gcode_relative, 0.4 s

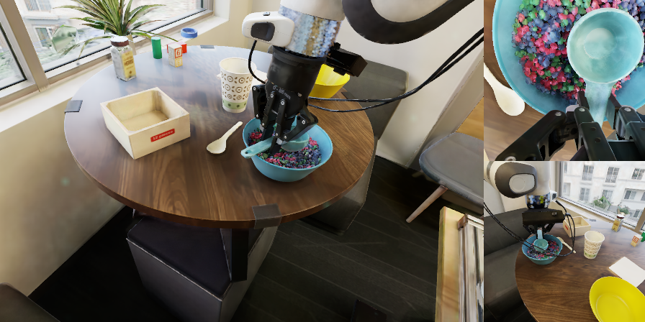R 554 138 78, 4 13 -99, -93 36 1, 23. Camera 420 514 387, 33 -66 -67, -85 -52 10

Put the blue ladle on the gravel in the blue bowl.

G91 G1 X0.4 Y0.0 Z-2.0 A-0.2 B0.3 C-0.4 S40.4
